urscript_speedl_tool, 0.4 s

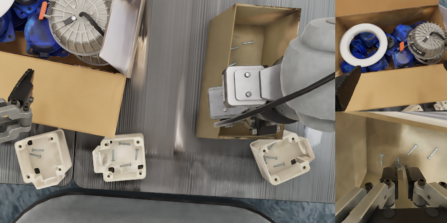R 146 705 -28, -5 99 -11, -8 11 99, 12. L -166 474 30, 15 81 56, 97 -1 -25, 100. Camera 724, 4 100 -5, 100 -4 0

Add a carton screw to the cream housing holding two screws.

speedl(in_tool([0.003, -0.001, 0.005, 0.00, 0.00, 0.00]), a=5) # right
rq_move(225) # right
speedl(in_tool([0.000, 0.000, 0.000, 0.00, 0.00, 0.00]), a=5) # left
rq_move(0) # left
